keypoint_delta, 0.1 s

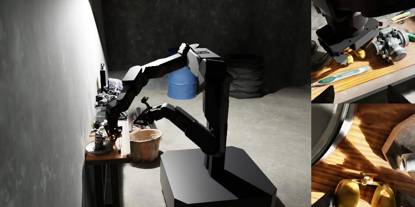R -239 776 1580, -8 100 3, -49 -6 87, 61. L -98 668 1569, -88 43 22, 25 1 97, 54. Base. Camera 796, 0 34 94, 100 0 0

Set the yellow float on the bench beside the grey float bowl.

R500500500495499509505501490 L500500500499500495501500504 B500500500
